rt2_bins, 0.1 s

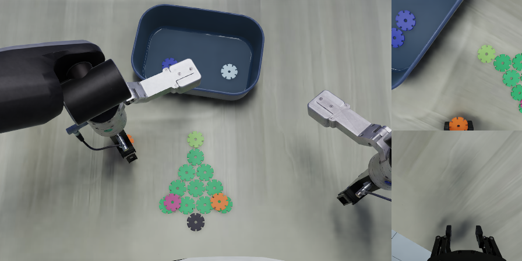R 274 -268 78, 0 0 -100, 64 -77 0, 43. L 367 140 40, 1 0 -100, -87 -50 0, 31. Camera 149 2 858, 28 0 -96, -1 -100 -1

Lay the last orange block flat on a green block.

0 128 128 128 128 128 128 98 126 117 128 129 127 128 180
